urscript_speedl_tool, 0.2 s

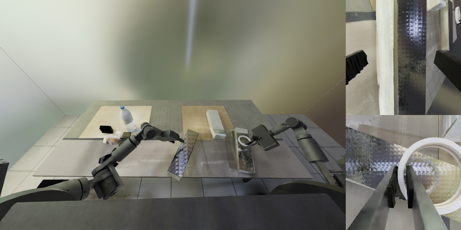R 564 775 449, -50 87 -1, -2 0 100, 11. L 27 747 468, 68 72 10, 71 -62 -35, 93. Base. Camera 871, -1 70 71, 100 1 0

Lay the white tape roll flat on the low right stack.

speedl(in_tool([-0.076, -0.001, 0.041, 0.00, 0.00, 0.00]), a=5) # right
rq_move(255) # right
speedl(in_tool([-0.003, -0.001, 0.002, 0.00, 0.00, 0.00]), a=5) # left
rq_move(6) # left
set_base([0.000, 0.000, 0.00])
